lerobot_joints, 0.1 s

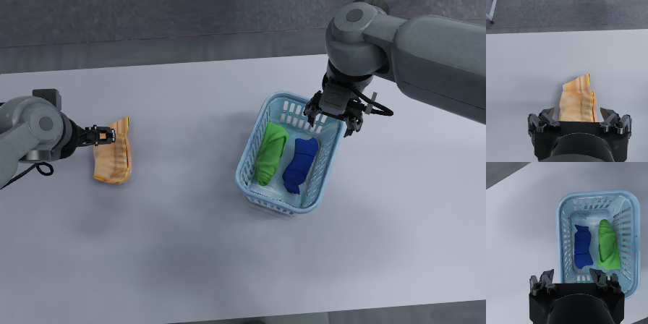R joints 65 59 -107 94 24 17 -70, 470 -170 244, -4 -8 -100, 43 90 -8, 70. L joints 119 29 -67 -100 -134 37 -34, 511 359 173, 34 1 -94, 1 -100 0, 89. Camera 146 36 1025, 32 -2 -95, -6 -100 0
{"right_j1.pos": 64.6, "right_j2.pos": 59.0, "right_j3.pos": -107.0, "right_j4.pos": 94.2, "right_j5.pos": 23.7, "right_j6.pos": 16.7, "right_j7.pos": -70.4, "right_grip.pos": 78, "left_j1.pos": 118.8, "left_j2.pos": 29.1, "left_j3.pos": -66.7, "left_j4.pos": -99.8, "left_j5.pos": -134.5, "left_j6.pos": 37.5, "left_j7.pos": -33.8, "left_grip.pos": 99}

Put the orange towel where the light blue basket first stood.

{"done": true}
